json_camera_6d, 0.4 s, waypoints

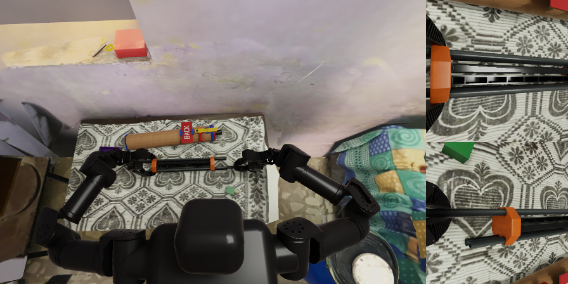R 119 122 1129, -63 29 72, -4 -94 34, 12. L -294 123 1153, 55 27 79, 4 93 -35, 68. Camera 1153, -1 -35 -94
{"right": {"position": [0.119, 0.122, 1.129], "rotation": [-0.776, -0.184, -0.603, -0.044, -0.938, 0.343], "gripper": 0.012}, "left": {"position": [-0.294, 0.123, 1.153], "rotation": [0.836, -0.227, -0.499, 0.043, 0.935, -0.353], "gripper": 0.068}}

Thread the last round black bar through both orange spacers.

{"right": {"position": [0.119, 0.121, 1.129], "rotation": [-0.776, -0.185, -0.603, -0.043, -0.938, 0.343], "gripper": 0.000}, "left": {"position": [-0.287, 0.123, 1.153], "rotation": [0.836, -0.225, -0.500, 0.041, 0.935, -0.352], "gripper": 0.052}}
